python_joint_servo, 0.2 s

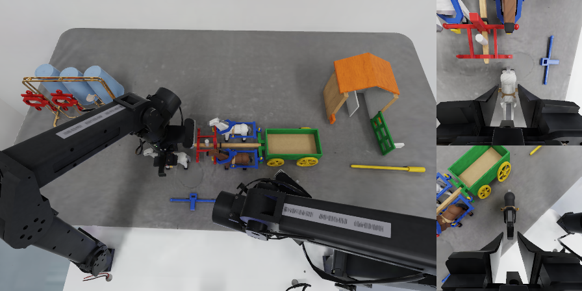R joints 73 85 60 -76 23 120, 126 -134 106, 30 -29 -91, -70 -71 0, 28. L joints -27 98 69 -55 8 60, 275 129 68, 0 -17 -99, -100 -3 0, 39. Camera 3 -16 717, 43 3 -90, 3 -100 -2
right.servo_j([1.281, 1.476, 1.045, -1.328, 0.398, 2.091])
right.gripper.move(0.028)
left.servo_j([-0.473, 1.718, 1.213, -0.962, 0.144, 1.055])
left.gripper.move(0.039)

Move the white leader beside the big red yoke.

right.servo_j([1.271, 1.475, 1.024, -1.302, 0.400, 2.073])
left.servo_j([-0.480, 1.730, 1.203, -0.940, 0.142, 1.049])
